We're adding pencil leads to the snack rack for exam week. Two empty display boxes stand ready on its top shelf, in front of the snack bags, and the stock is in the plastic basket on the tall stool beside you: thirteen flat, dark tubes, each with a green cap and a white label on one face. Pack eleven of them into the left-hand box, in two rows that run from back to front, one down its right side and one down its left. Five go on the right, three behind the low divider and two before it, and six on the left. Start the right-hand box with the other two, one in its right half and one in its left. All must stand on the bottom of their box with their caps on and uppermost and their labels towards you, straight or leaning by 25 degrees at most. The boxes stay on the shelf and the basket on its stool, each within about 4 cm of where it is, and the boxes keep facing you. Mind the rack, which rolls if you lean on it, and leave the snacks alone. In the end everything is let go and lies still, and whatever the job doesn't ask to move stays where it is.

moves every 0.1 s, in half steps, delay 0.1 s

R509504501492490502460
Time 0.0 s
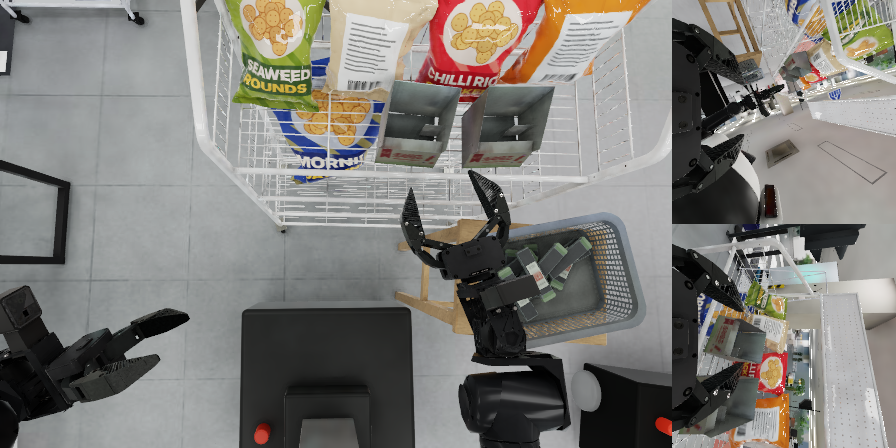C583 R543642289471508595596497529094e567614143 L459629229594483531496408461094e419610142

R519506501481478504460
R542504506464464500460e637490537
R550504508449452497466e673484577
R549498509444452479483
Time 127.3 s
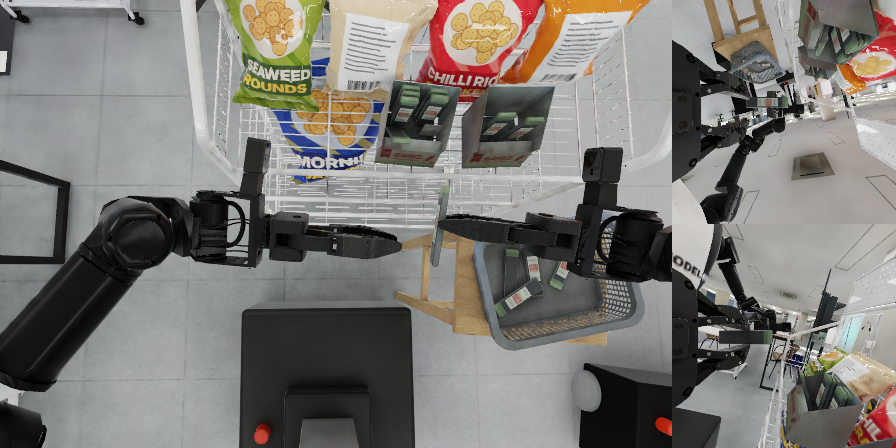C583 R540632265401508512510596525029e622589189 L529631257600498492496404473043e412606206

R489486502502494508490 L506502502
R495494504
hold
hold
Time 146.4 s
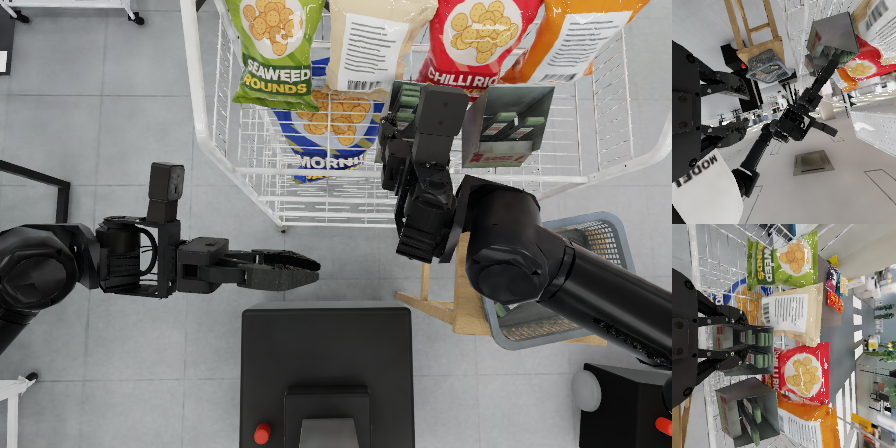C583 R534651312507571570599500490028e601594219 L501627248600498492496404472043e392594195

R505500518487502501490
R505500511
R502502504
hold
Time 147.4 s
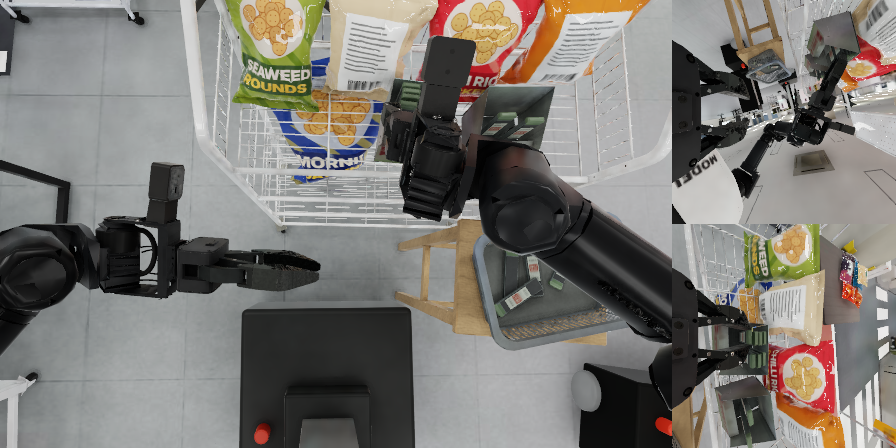C583 R535651315508579561599500487028e598592224 L501627248600498492496404472043e392594195

hold
hold
R500500500500500500514
R500500500500500500508
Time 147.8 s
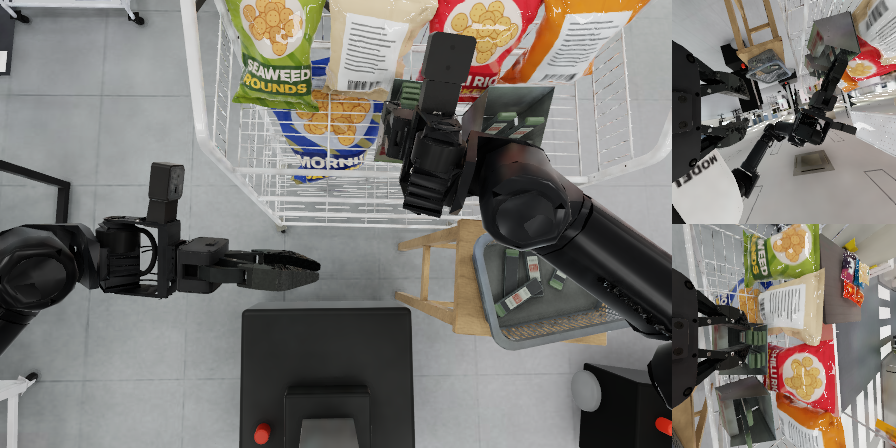C583 R535651315508579561599500487029e598592224 L501627248600498492496404472043e392594195

R500500500500500500506
hold
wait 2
R498486489
R496472478
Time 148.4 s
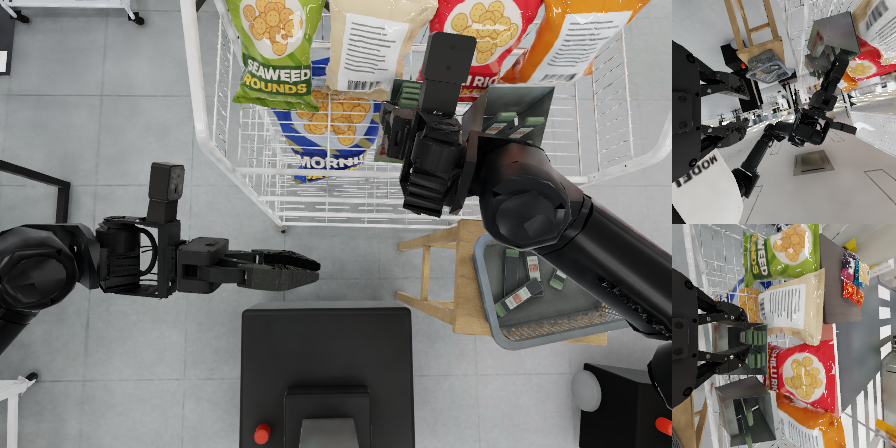C583 R535650314508579561599500487036e598592224 L501627248600498492496404472043e392594195

R497456462504496505500
R500446447505492511500
R517472439510478524500
R532498439516464537500
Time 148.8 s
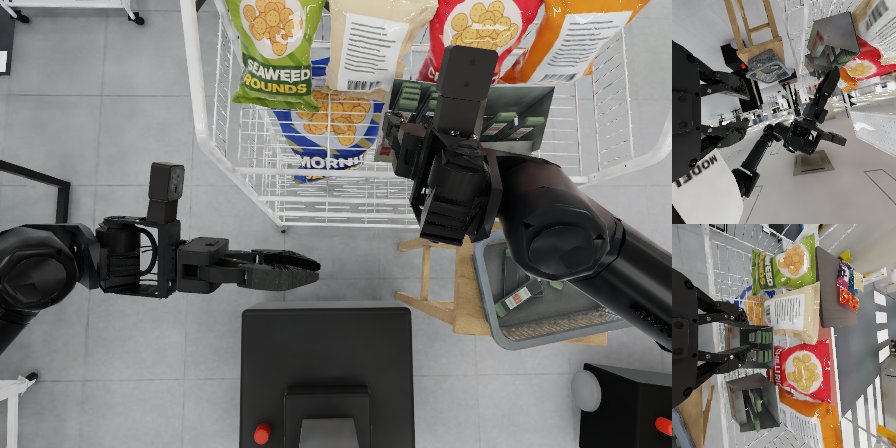C583 R534642306499577563599507493036e606590218 L501627248600498492496404472043e392594195

R564536435517460531500
R546532454512472515500
R549546449509472511500
R524524465511476512500
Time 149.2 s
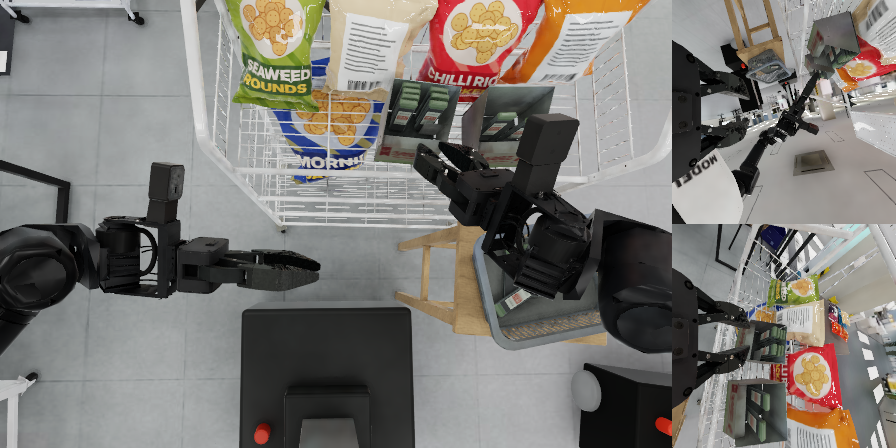C583 R541645296463564568593529524036e627577197 L501627248600498492496404472043e392594195

R563558443510466500500
R559562431518446505500
R597586418516442491500
R589584415513440485500
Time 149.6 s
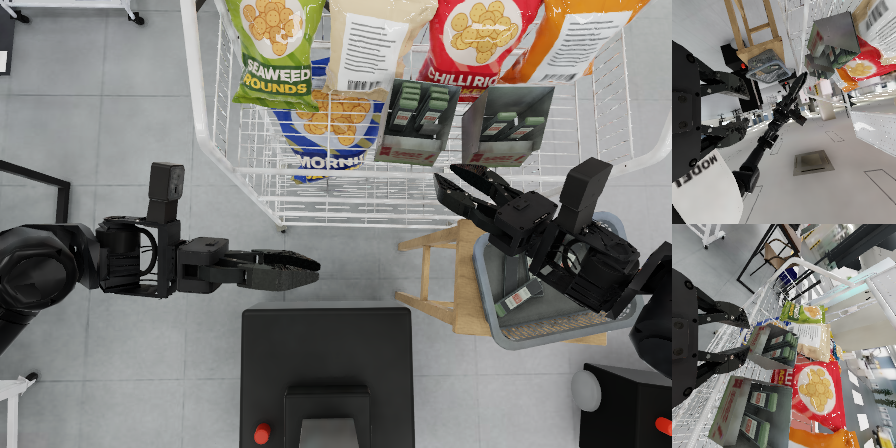C583 R551654286443556560581526552036e632569190 L501627248600498492496404472043e392594195

R587570422512438479500
R589568423510436475500
R588560424509438470500
R586554428506438466500
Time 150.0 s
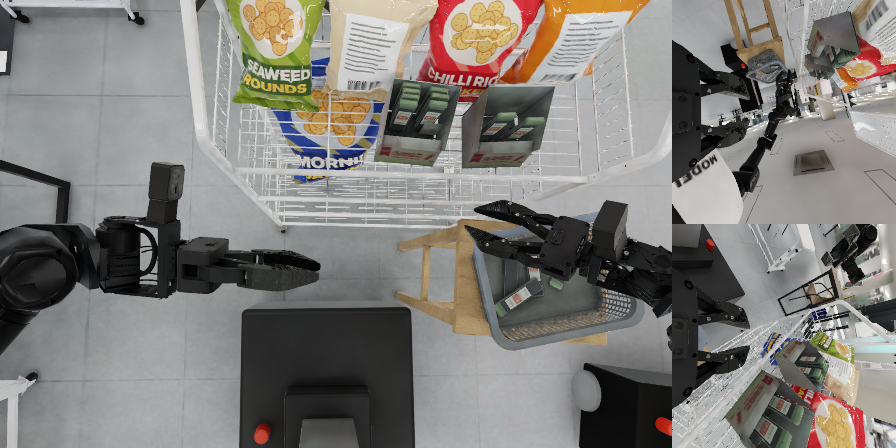C583 R569669266429563531546508589036e633567188 L501627248600498492496404472043e392594195

R578550428503438463500
R578548432503440461500
R569550431502438458500
R564550430503440453500
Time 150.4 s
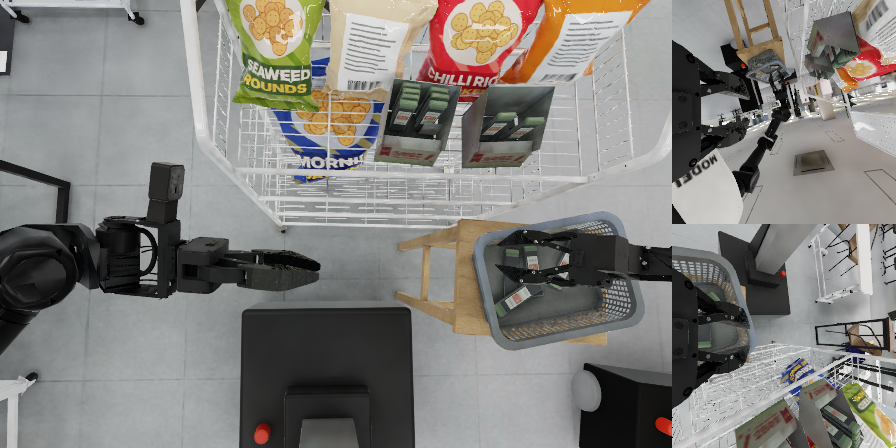C583 R583678252440580504508500600036e633567189 L501627248600498492496404472043e392594195

R556550432507442451500
R551548428509442448500
R541540433516448448500
R529532440522452450500
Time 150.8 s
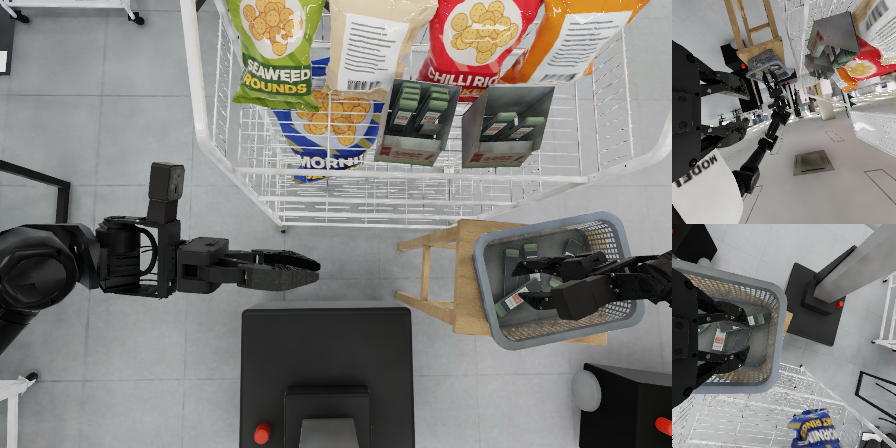C583 R597689239476597492466500594036e634564188 L501627248600498492496404472043e392594195

R516522448516468465500
R501514460509480480500
R505506482505490489500
R498502489
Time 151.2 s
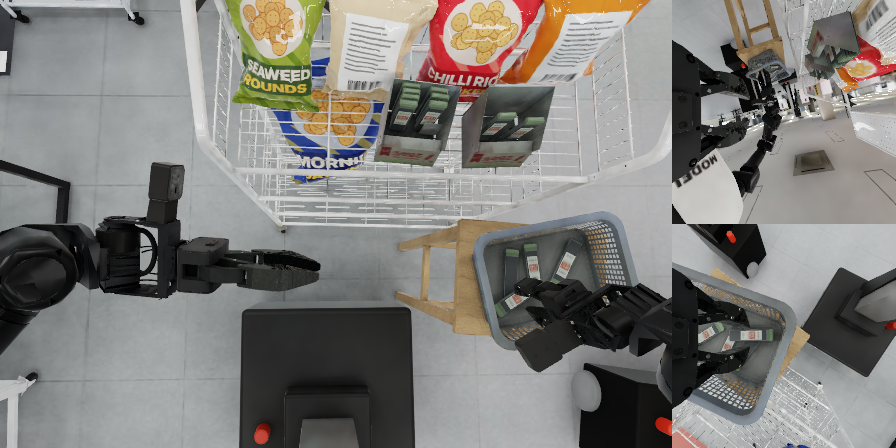C583 R600693231499600500447500585036e635562186 L501627248600498492496404472043e392594195

hold
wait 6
R493506495498500499505
R487512494498500496505
R475524488495500494500
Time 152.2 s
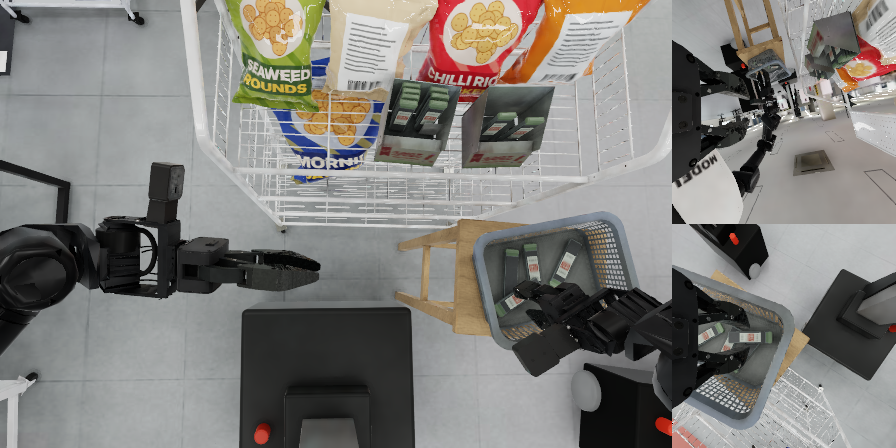C583 R600694230502600500447501585039e634564186 L501627248600498492496404472043e392594195

R467532485494500491500
R473536489496500495500
R484534492
R499528497
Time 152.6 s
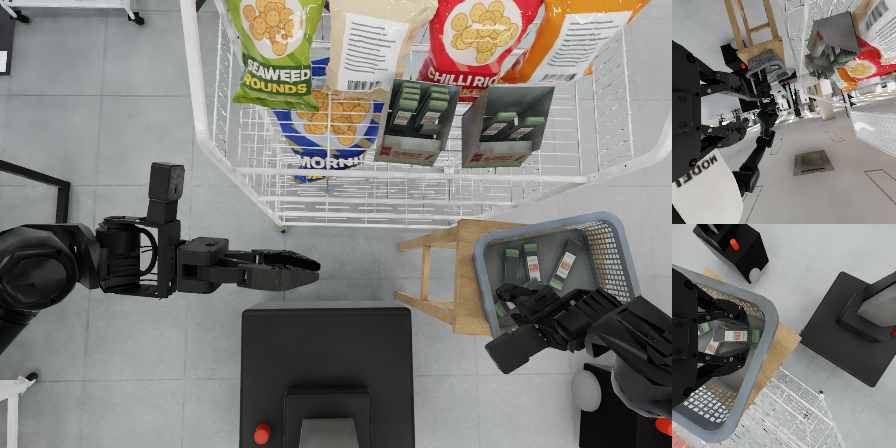C583 R596700228506600497447506585040e632571187 L501627248600498492496404472043e392594195

R499524497
R499516497
R498512499
R497506501
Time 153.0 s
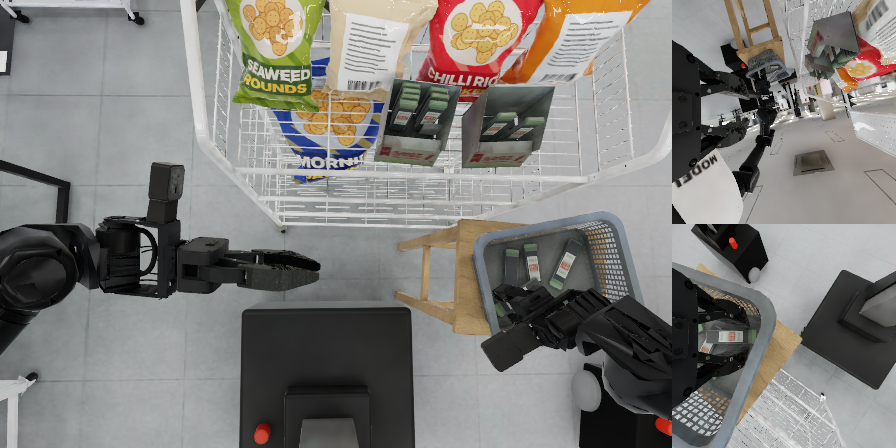C583 R596704228506600497447506585040e631574188 L501627248600498492496404472043e392594195

hold
hold
hold
R497500501498500499479
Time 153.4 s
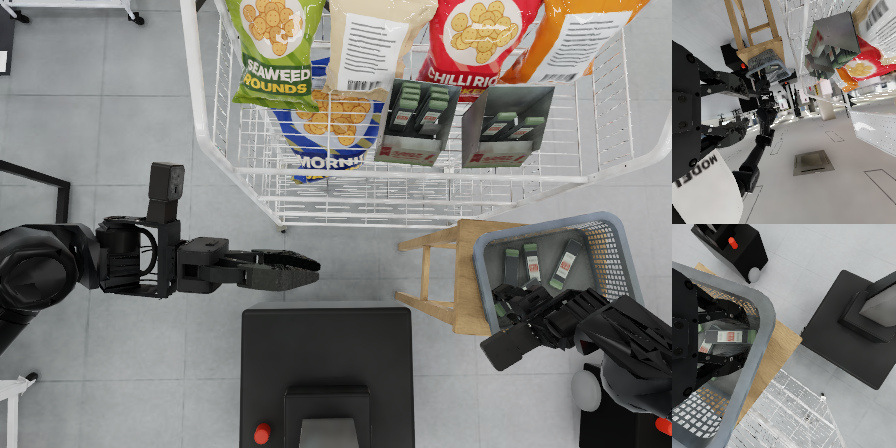C583 R596704228506600497447506585040e631574188 L501627248600498492496404472043e392594195

R497500501498500499479
R499500502500500500484
R503500502500500500491
R502500501500500500491
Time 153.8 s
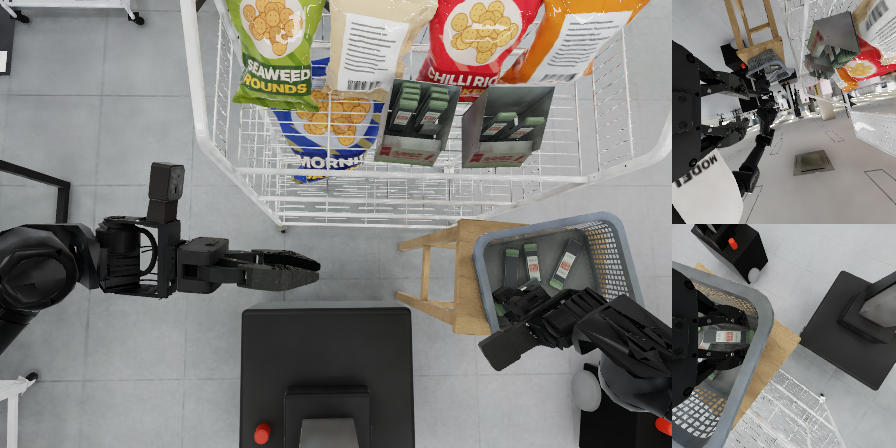C583 R595704228506600496447506584029e630574188 L501627248600498492496404472043e392594195

R502500501500500500491
R501482503
R498464506
R491428523501508498490
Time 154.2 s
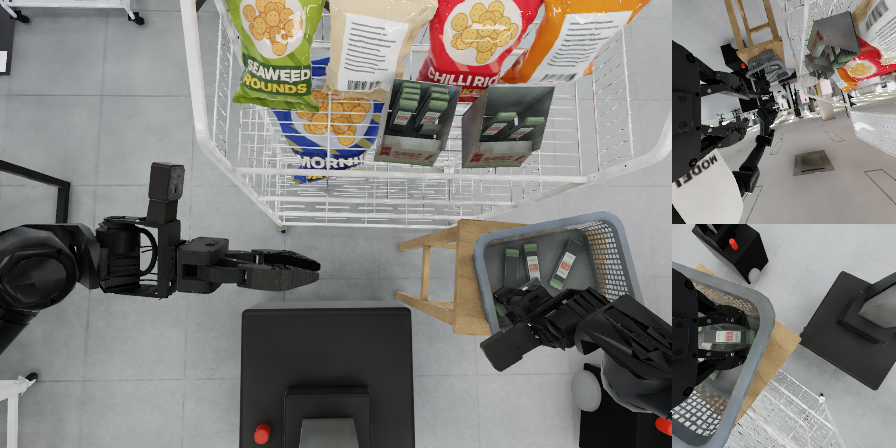C583 R595702228506600496447507584029e631573188 L501627248600498492496404472043e392594195

R484402542501512498490
R466392568504516505490
R451394583506520509490
R433410592513520521490
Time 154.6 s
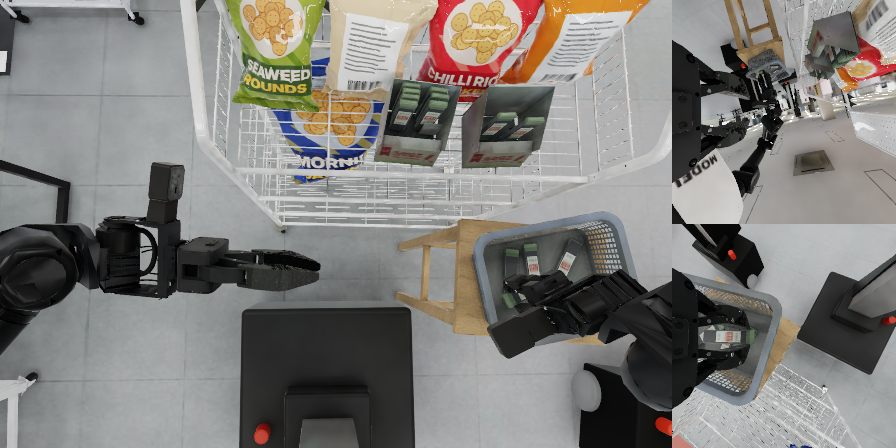C583 R590682238504600496458506590029e633566189 L501627248600498492496404472043e392594195

R416426595519518530490
R409444588522520535490
R399454584527522542490
R397462570527524550490
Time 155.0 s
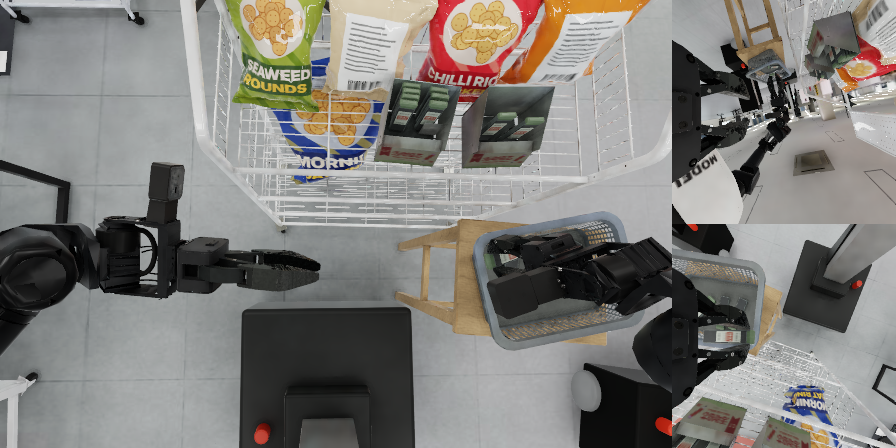C583 R574671254483598510471485595029e633564190 L501627248600498492496404472043e392594195

R402466562527526552490
R416462552526534554490e502506479
R422458546525540556490e501510477
R435450538524544557490
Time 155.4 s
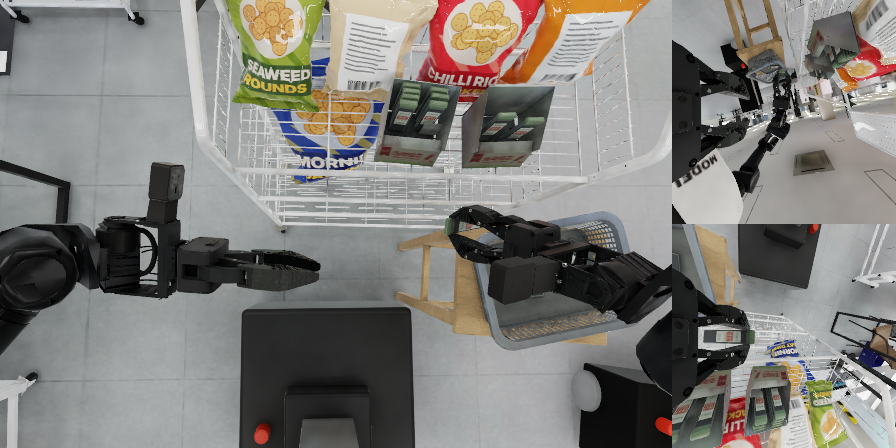C583 R552661270450576541510457590029e633565188 L501627248600498492496404472043e392594195

R444442532522548556490
R458436530519552557490
R463430530518552558490
R471434539517554557490
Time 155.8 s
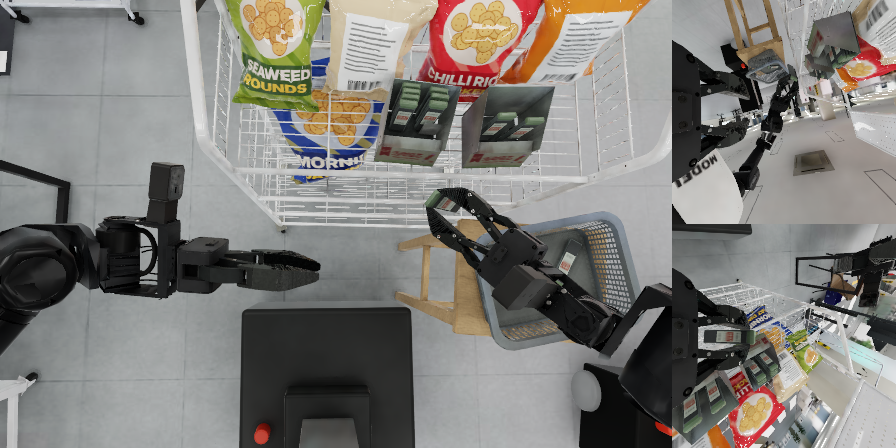C583 R543646279447543573559458569029e632571185 L501627248600498492496404472043e392594195

R480438547516558555490
R492448558516562552490
R499454565516562552490
R513472569516560545490
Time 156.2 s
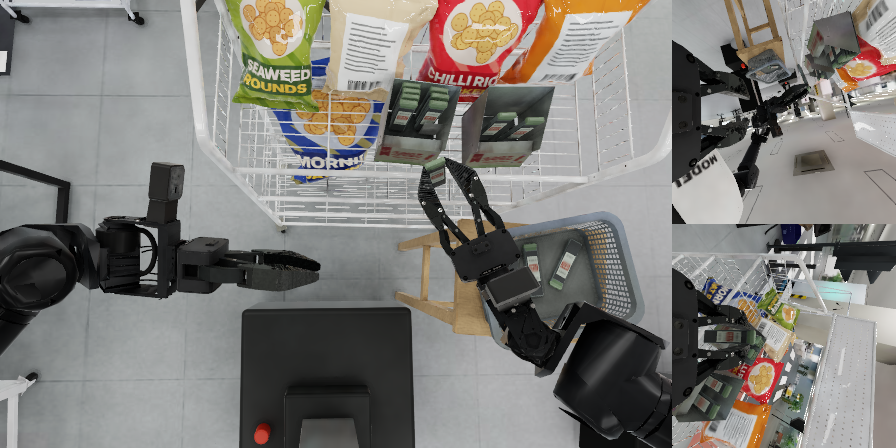C583 R541634291473517595594481530029e622589182 L501627248600498492496404472043e392594195

R522484571517560538490e388622487
R520492552512542525490e409586491
R516498533508526517490
R515498517504514508490
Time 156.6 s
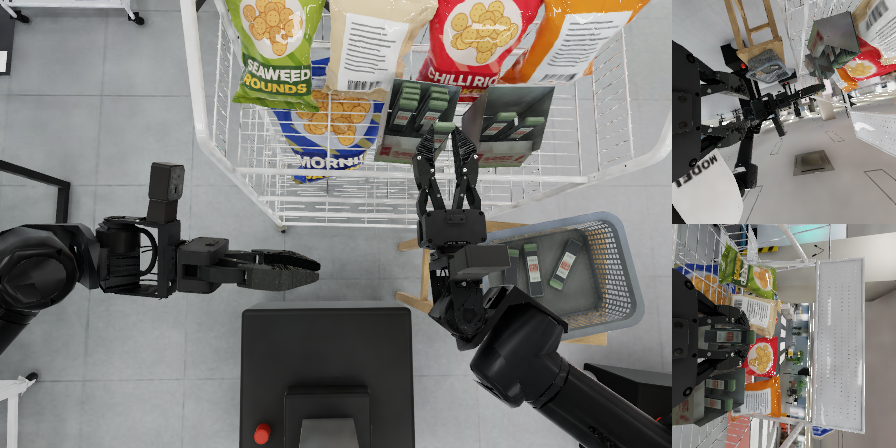C583 R544632301500506600600498500029e607606180 L501627248600498492496404472043e392594195

R503498507
R503496502
R503496502
R502496501
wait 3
R502502516500502500490
R505508532501504498490
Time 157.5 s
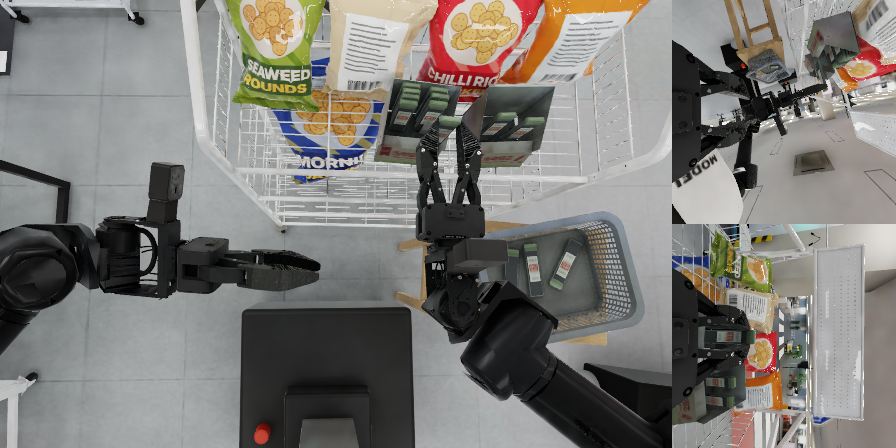C583 R545632302504505600600500496029e604609181 L501627248600498492496404472043e392594195

R505530539501506498490
R506552538501506498490
R501570523
R500578510
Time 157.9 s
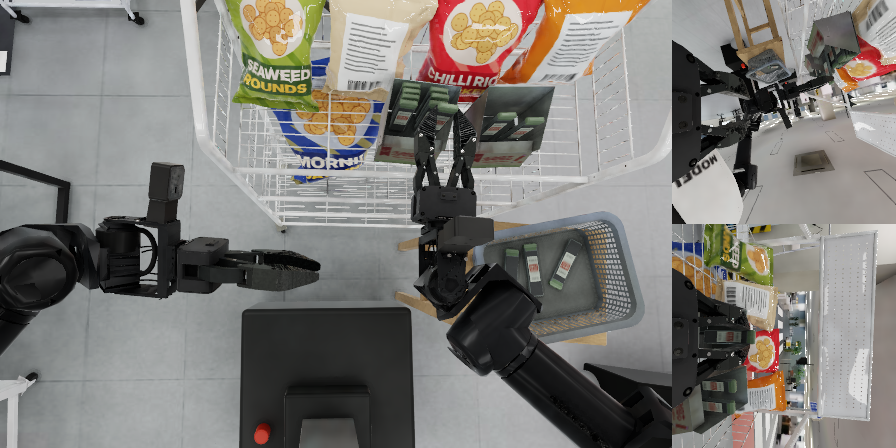C583 R547638309508503600600500492029e598612184 L501627248600498492496404472043e392594195

R499564504
R499542504
R499520504
R496514502
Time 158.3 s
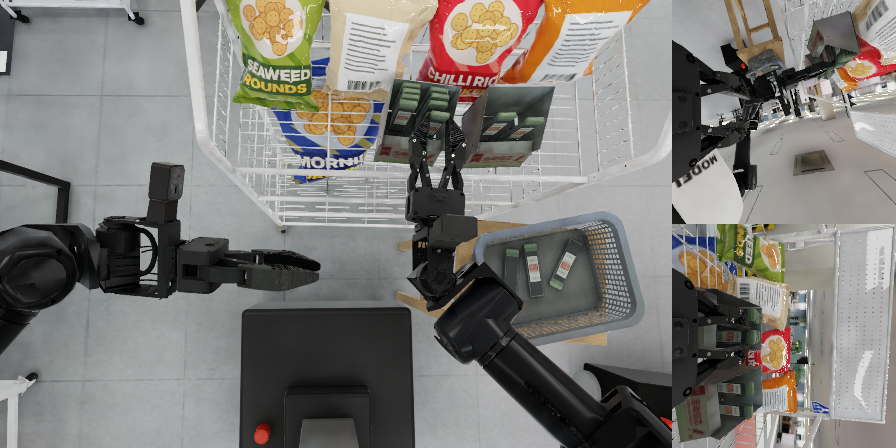C583 R547649311509504600600499491029e592615185 L501627248600498492496404472043e392594195

R496506502
R496502499
R496502499
R496502499
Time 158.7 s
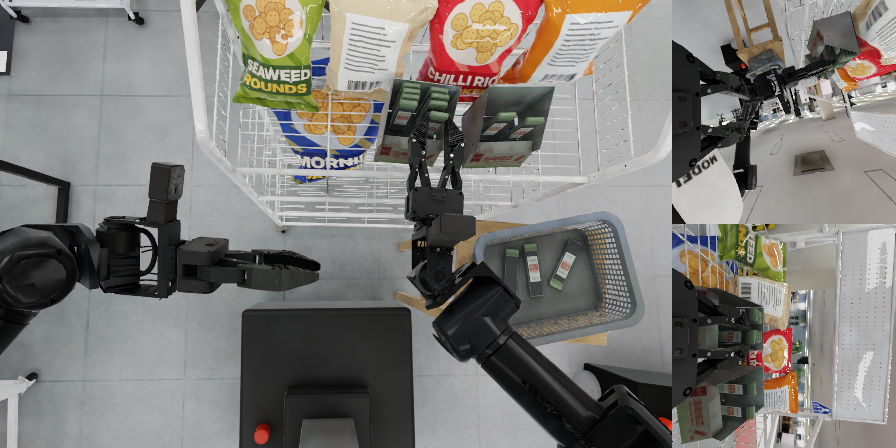C583 R547650311508504600600499492029e591615185 L501627248600498492496404472043e392594195

R496502499
hold
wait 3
R500500500500500500514
R500500500500500500507
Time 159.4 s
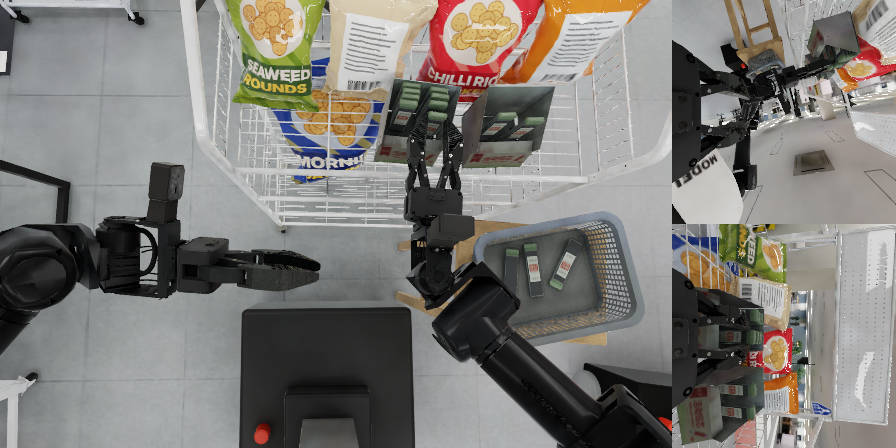C583 R547650311508504600600499492030e591615185 L501627248600498492496404472043e392594195

R500500500500500500505
hold
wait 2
R498500482
R498500464
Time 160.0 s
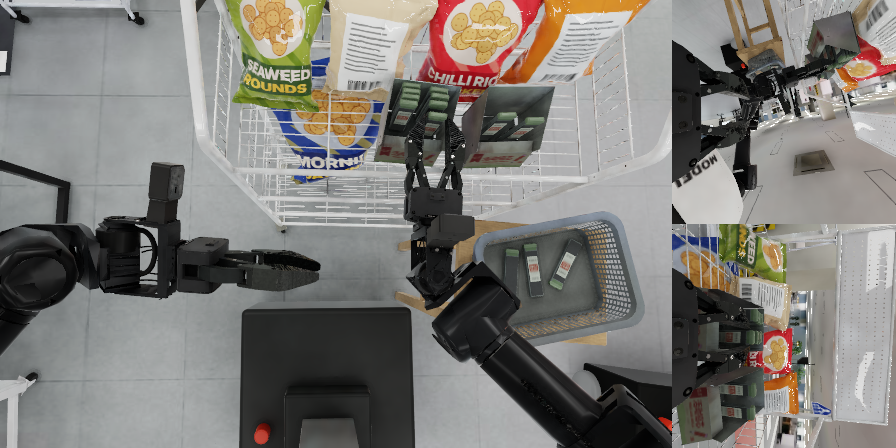C583 R547650311508504600600499492036e592615185 L501627248600498492496404472043e392594195

R502506433493496500500
R505508414487494498500
R527524417468484497500
R543538426451476498500
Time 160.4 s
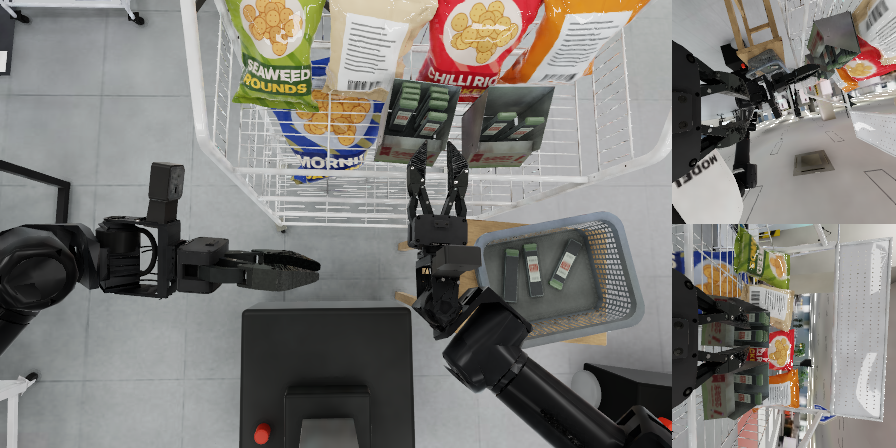C583 R547651298504512599600498496036e601610179 L501627248600498492496404472043e392594195

R574540441441476491500
R579542447436478488500e610376512
R592540454436482483500e585378524
R596542454436484483500
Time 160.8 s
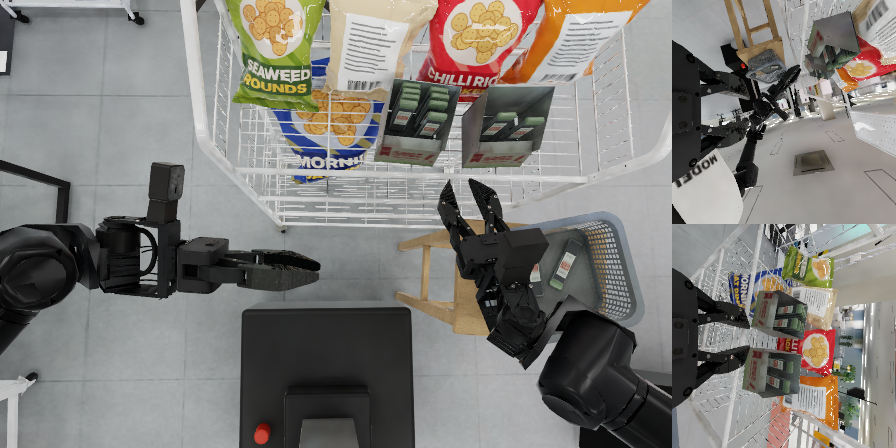C583 R562663285491555583599494514036e623589178 L501627248600498492496404472043e392594195

R604540454439488483500
R610534456442492485500
R613536448445498489500
R618536447448502491500
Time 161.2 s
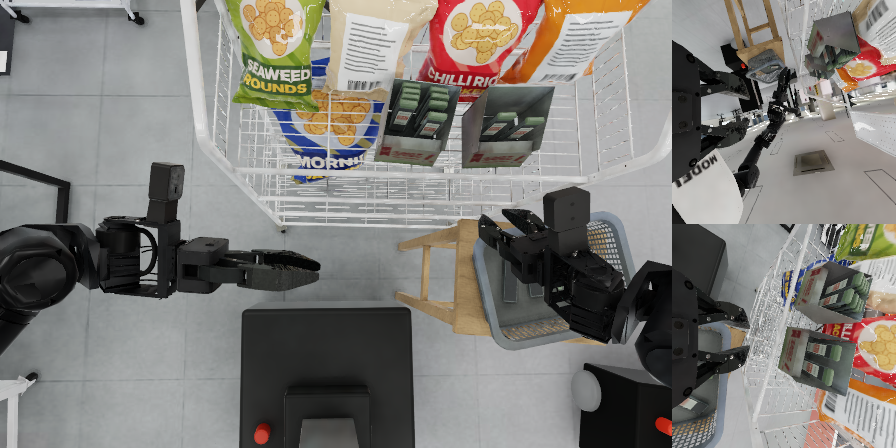C583 R581674272492587549597494525036e632572185 L501627248600498492496404472043e392594195

R614544440453510495500
R610550437456516497500
R591568434458520498500
R580576443463524497500
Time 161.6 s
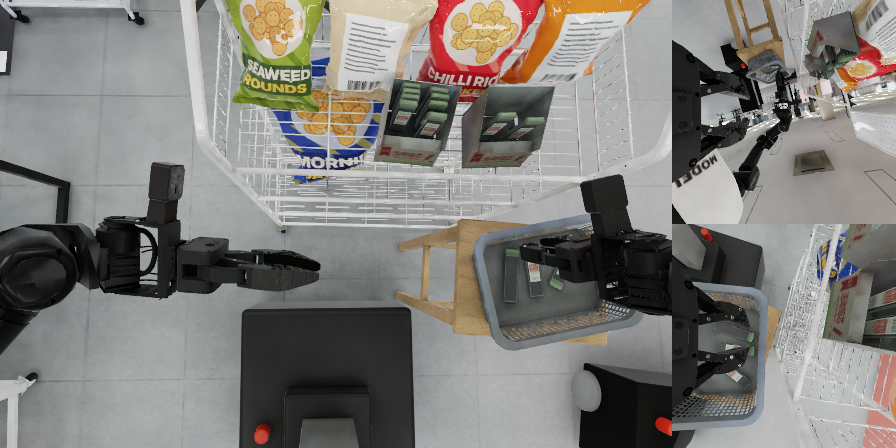C583 R606686257498599513598499518036e630573190 L501627248600498492496404472043e392594195

R550560462475520498500
R535540478485514497500
R515518496493506500500
R506506499
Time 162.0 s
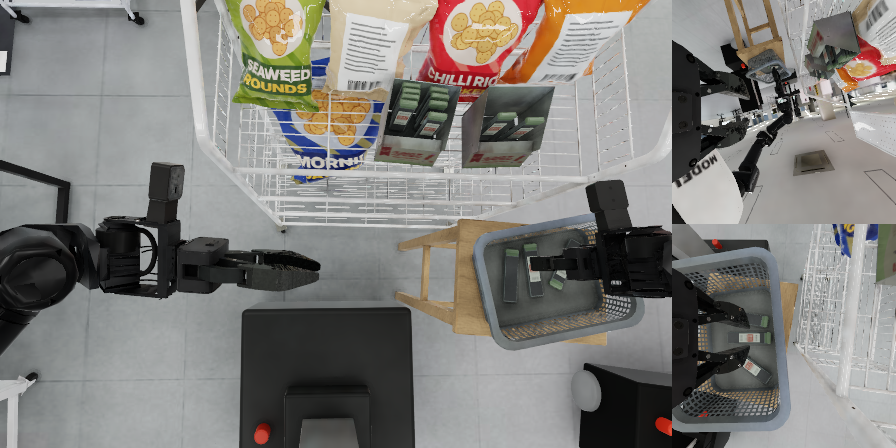C583 R613695251500600500600500509036e627579193 L501627248600498492496404472043e392594195

hold
hold
hold
R501506506500500500505
R498512513500500500505
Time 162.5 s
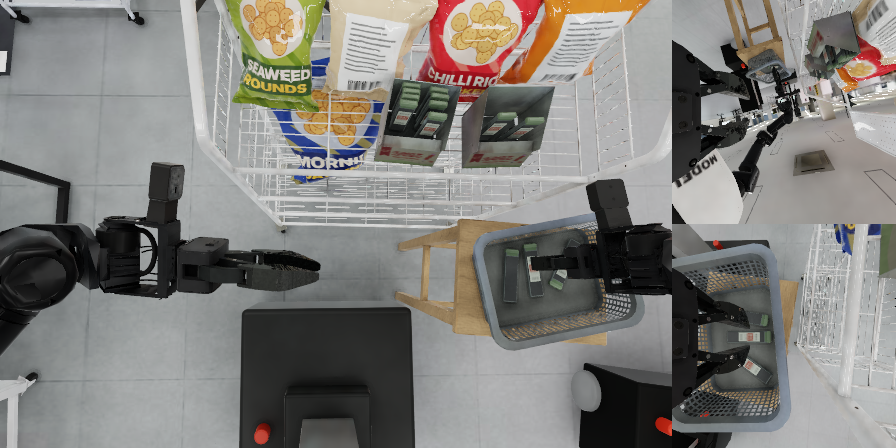C583 R614695252500600500600500508036e626581194 L501627248600498492496404472043e392594195

R496522524
R496532531
R499534523
R499532512498498499500
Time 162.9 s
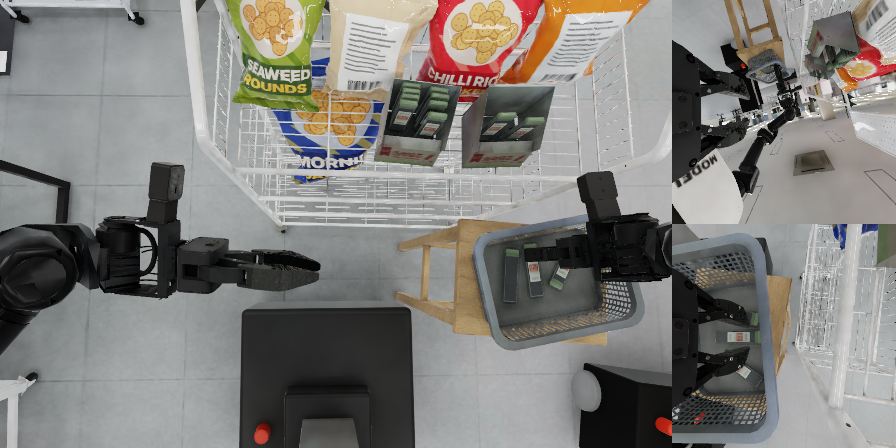C583 R613701256500600500600500509040e623585198 L501627248600498492496404472043e392594195

R502526504
R499522502
R502514501
R500508500
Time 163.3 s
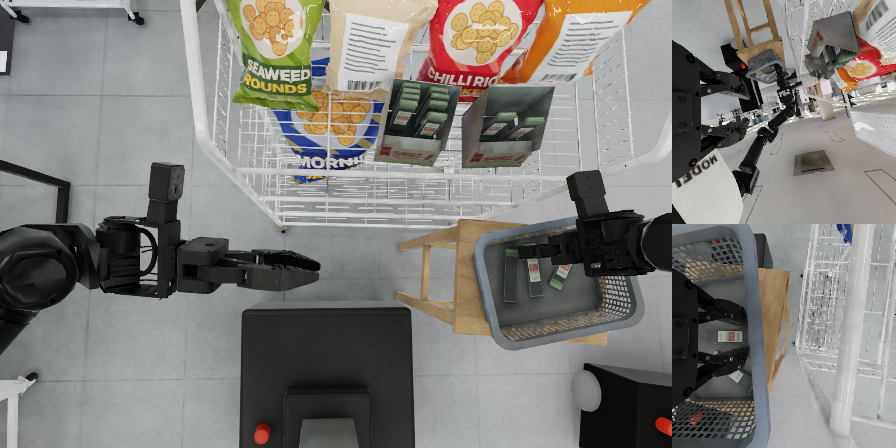C583 R613706257500600499600500509040e620587201 L501627248600498492496404472043e392594195

hold
hold
hold
hold
R500500500502500501480
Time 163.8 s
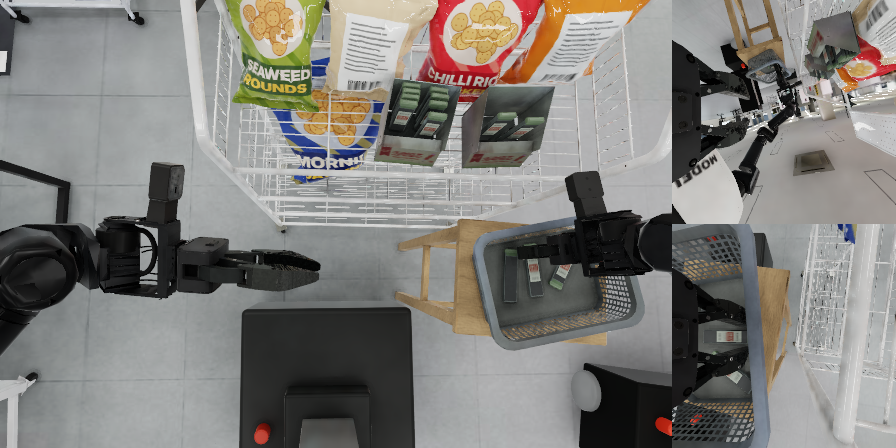C583 R613706257500600499600500509040e619588201 L501627248600498492496404472043e392594195

R500500500502500501480
R502502497500500500484
R499502497500502500492
R498502499500502500492
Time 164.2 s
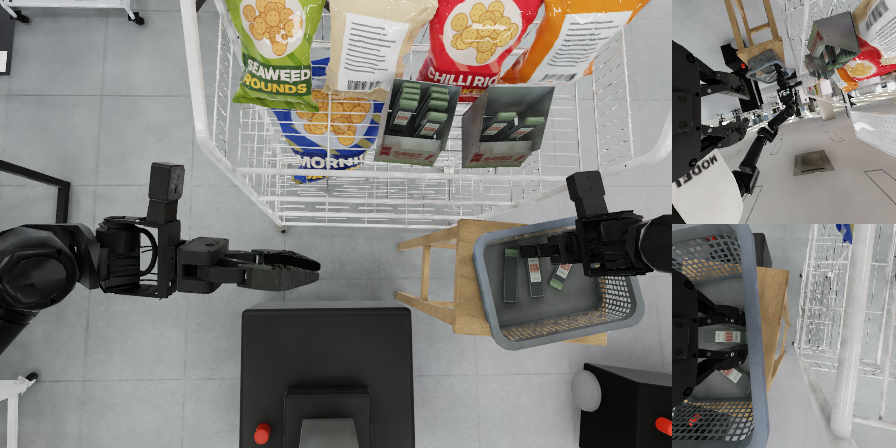C583 R613706257500600500600500509029e620588201 L501627248600498492496404472043e392594195

R499502497500500500492
R498482499
R497464498
R492422502506500495490
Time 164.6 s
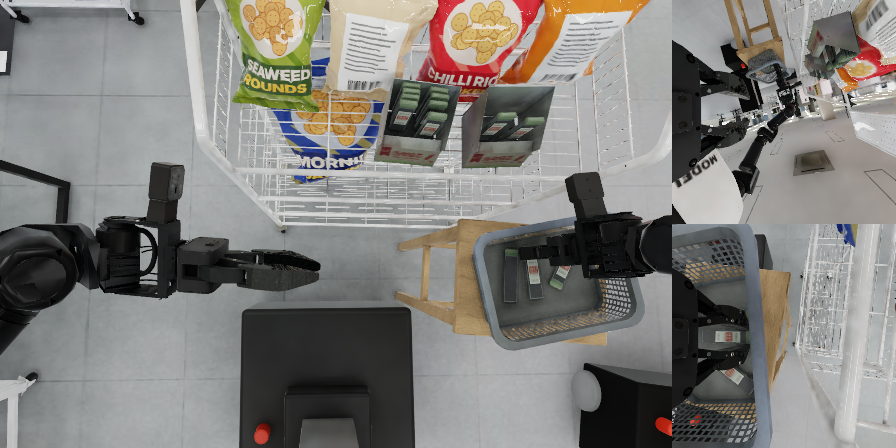C583 R612705256500600499600500509029e621586199 L501627248600498492496404472043e392594195

R486390503512498493490
R463378509518498491490
R450378517525500485490
R419394530532502485490
